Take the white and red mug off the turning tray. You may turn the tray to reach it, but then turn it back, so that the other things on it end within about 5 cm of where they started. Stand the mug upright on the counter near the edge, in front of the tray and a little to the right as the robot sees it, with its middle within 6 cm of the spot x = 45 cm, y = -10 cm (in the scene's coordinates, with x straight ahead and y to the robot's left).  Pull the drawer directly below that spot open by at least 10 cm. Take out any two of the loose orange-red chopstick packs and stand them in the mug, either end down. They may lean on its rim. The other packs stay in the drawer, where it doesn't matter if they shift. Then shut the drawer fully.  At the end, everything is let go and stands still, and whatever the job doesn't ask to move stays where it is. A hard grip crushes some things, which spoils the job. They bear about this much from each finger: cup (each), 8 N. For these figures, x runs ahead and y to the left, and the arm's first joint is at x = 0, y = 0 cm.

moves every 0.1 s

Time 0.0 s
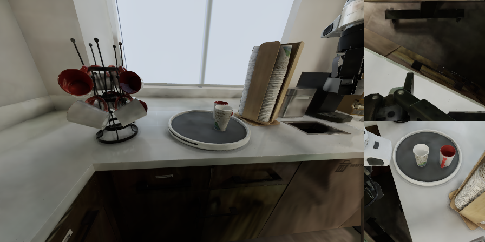C524 R612515327505598481415494448089e658439232

R493501511502500501500
R486503523505501502500
R473505544509501503487
R462507560512502504487
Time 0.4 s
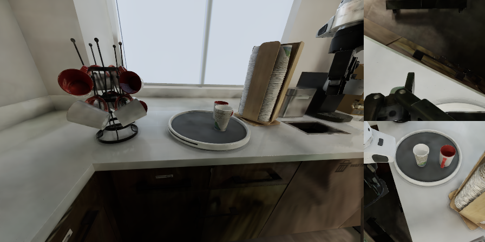C524 R608516334502599488415495447082e657438234

R453508572513502504480
R449509579514503504491
R446509582514504504483
R445509583514504504491
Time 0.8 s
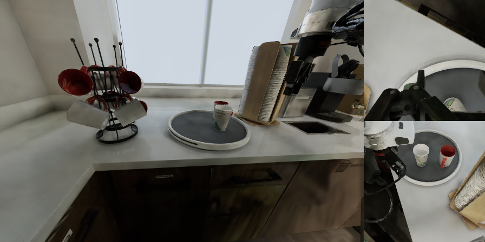C524 R597519353498600502415499448066e651434245

R445509584514504505484
R446509584514504505491
R446512584513503504487
R447514584512503504494
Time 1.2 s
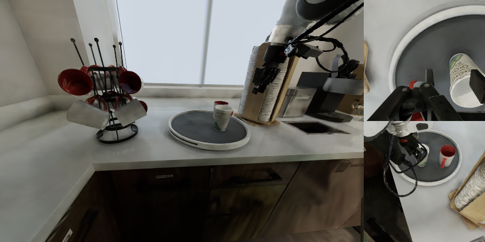C524 R580522379492598519413503450045e639432263

R447518585509503503493
R447521585507503502500
R448524584504502501500
R448526582
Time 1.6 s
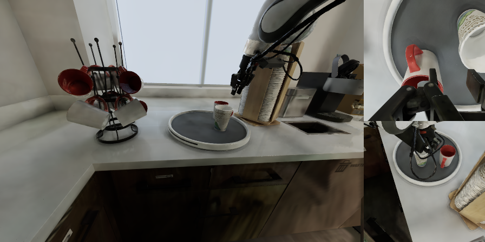C524 R569527398490596526413504451041e628434279

R455523570
R461519559
R473511540
R483503524
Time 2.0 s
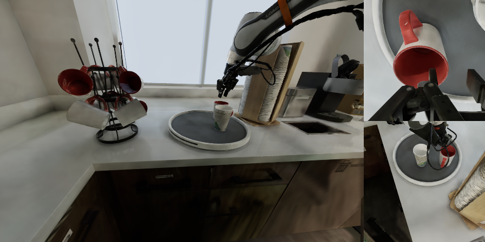C524 R558536417491596527413506451041e618443296

R490497511
R494494504
R496494501
R498496499
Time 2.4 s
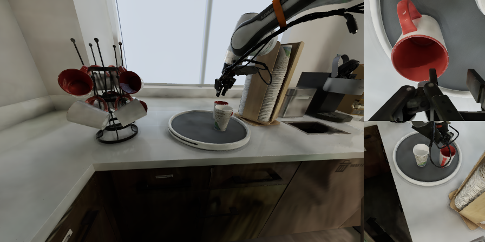C524 R556535419490596528413505452041e616444298

hold
hold
R500502499
R500502500
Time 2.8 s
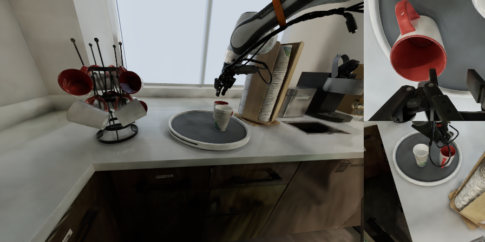C524 R556534418490596527412504452041e616444298

hold
hold
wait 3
R500508502
R500515504
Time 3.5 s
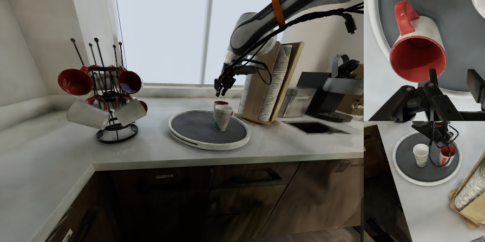C524 R556535418491596526412504452041e616445299

R498529508
R496539511
R494544514
R494545515
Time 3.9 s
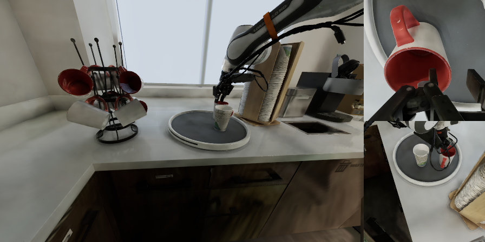C524 R556546420491597525412504453041e614448303

R494536514
R495526513
R495514510
R496506508
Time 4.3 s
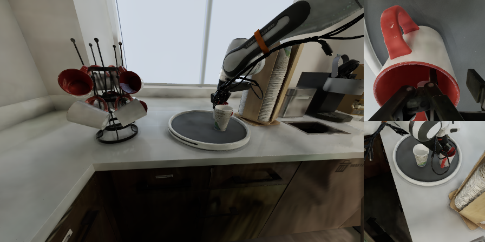C524 R555555422492597525412504453041e612451307

R496501506
R497499505
R498499504502499501460
R498499504502499501460
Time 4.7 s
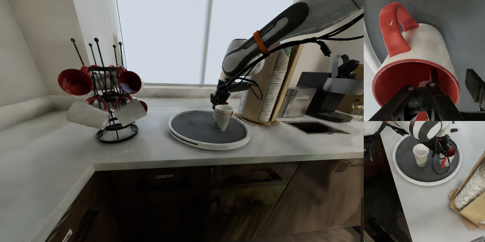C524 R555555423491596525412504453033e611452307

R498500503502499501463
R499500502501499500473
R500501500501499500483
R501501500500499500493
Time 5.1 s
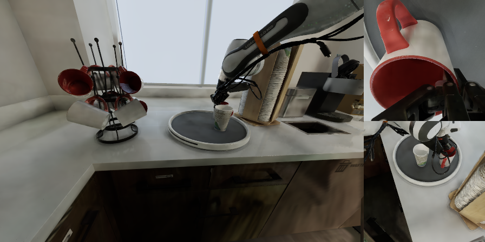C524 R554555424491596526412504453007e611452307

R501501500500499500493
R501501500500499500493
hold
hold
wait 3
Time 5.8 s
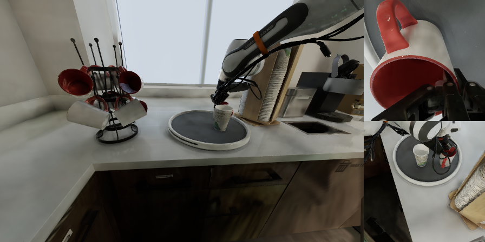C524 R554555424490596526412504452007e612452307

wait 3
R501488499
R501476498
R515460486500494500493
R529445474500488500493
R546442454500481500493
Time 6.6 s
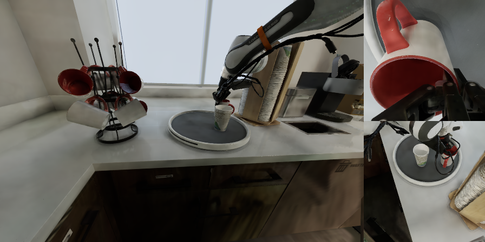C524 R557549423488596527416505446007e615449304

R560445435499476499493
R565459418498473499493
R565471408498472499493
R561482402499471499493
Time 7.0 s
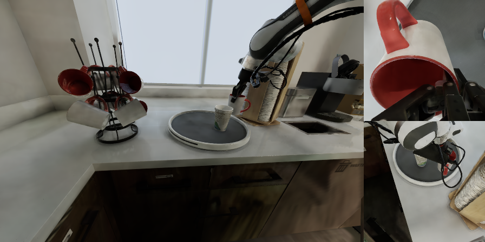C524 R575540407482596522433505426007e626438288

R558489401499471499493
R555494401500471500493
R554497404500471501493
R551503408500472502493
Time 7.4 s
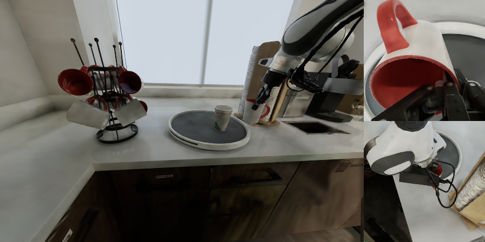C524 R591543382478596515458505409007e636432269

R548509411500472502493
R531520432501479502493
R514530452501486503493
R499532475501492503493
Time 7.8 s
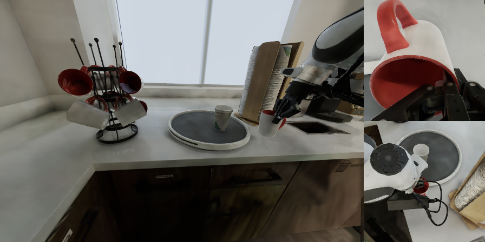C524 R603552363476597509477504403007e643431258

R491531491502496503493
R490522500502498502493
R492514505
R494504506
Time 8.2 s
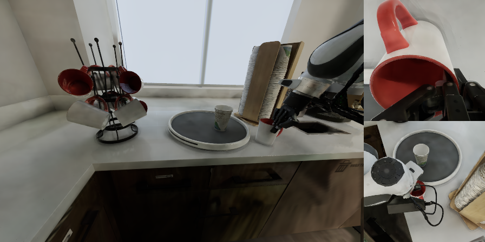C524 R601561361475596510480505402007e642431261

R495499504
R496499503
R496500503
R496500502
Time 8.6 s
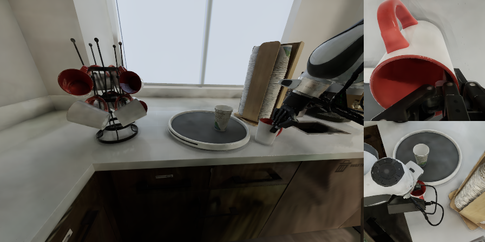C524 R601560362475596510480505402007e642431262

R496500502
R496500502
R496500501
R497500501
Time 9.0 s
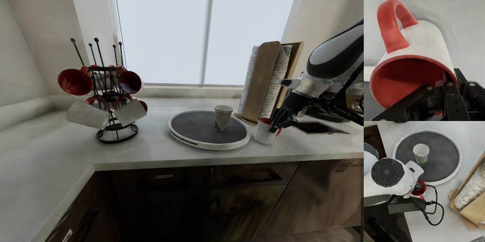C524 R601560362474596511480505402007e642431262

R498500501
hold
hold
hold
hold
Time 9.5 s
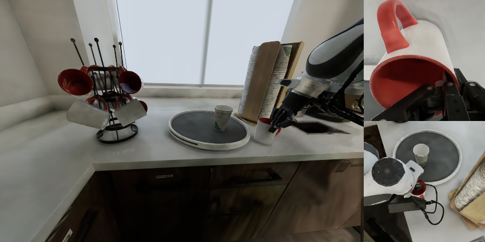C524 R600560362474596511480505402007e642431263

R500500500499500500524
R500500500499500500524
R500500500499500500524
R500498500499500500513
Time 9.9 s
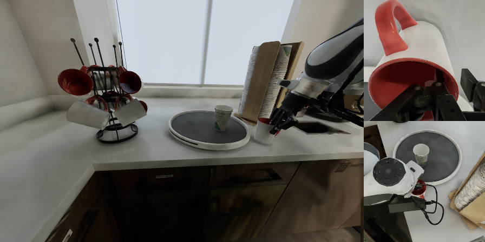C524 R600561362474596510480505402027e642431263

R500497500
R500496499
R500497498
R501498498
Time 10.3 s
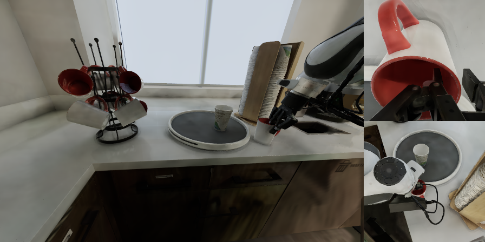C524 R600561363474596510480505402031e642431263

R501498497
R501498498
R501498498
R501498499
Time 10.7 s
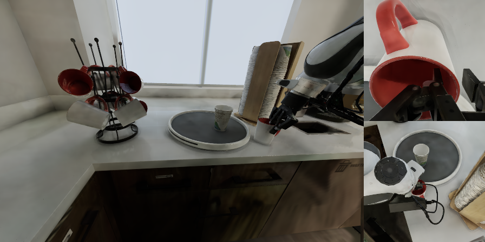C524 R600561362474596509480504402031e642431263

R501498499
R503487499500500499500
R505475498500500497500
R500464491500498491500
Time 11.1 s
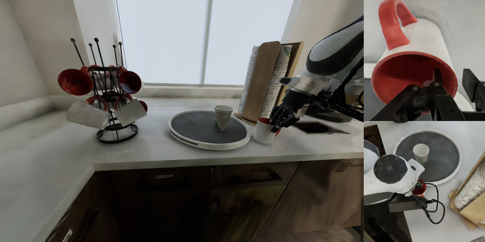C524 R600558362475596508482504402031e643431261

R493456484500498485500
R477466472499497478500
R465479464499496473500
R459496459500495469500
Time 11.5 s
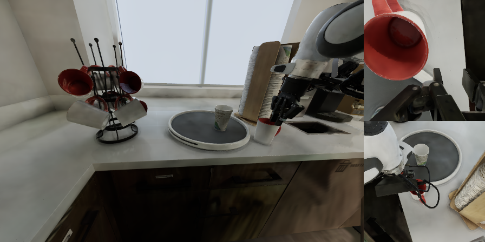C524 R594547353494600505489504401031e642432252

R456508459501495468500
R460530461507496471500
R461548463512496475500
R466566464516496480500
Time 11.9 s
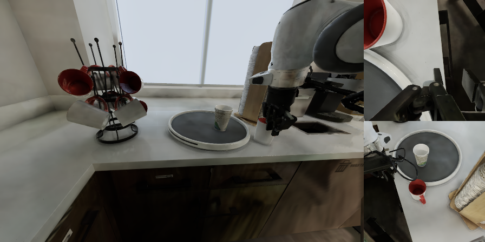C524 R583553340525596513497514401031e635432253

R469577463518495484500
R471586466521495490500
R473588468521495493500
R476569475514496498500
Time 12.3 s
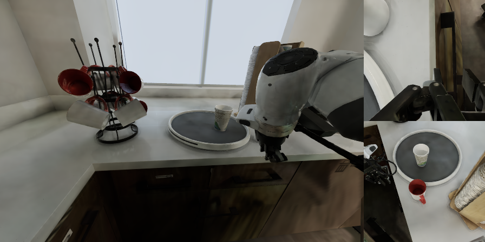C524 R579573332540584536507536407031e625433265

R480569482514497503500
R482552490510498505500
R484560494516498507500
R487565496519498508500
